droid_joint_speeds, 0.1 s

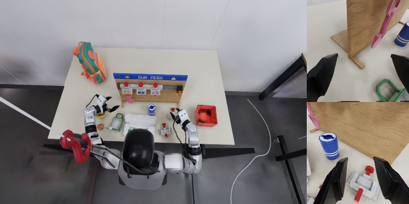R joints -9 -38 -16 -27 29 40 35, 320 -164 122, 77 56 -29, 60 -79 7, 38. L joints -39 48 10 31 -19 21 -68, 376 220 105, 63 -70 -35, -72 -69 9, 81. Camera -107 -45 1069, 46 1 -89, 4 -100 1

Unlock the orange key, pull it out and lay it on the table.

[0.24, 0.46, -0.22, -0.50, -0.02, -0.16, -0.39, 0.61, 0.00, 0.00, 0.00, 0.00, 0.00, 0.00, 0.00, 0.00]
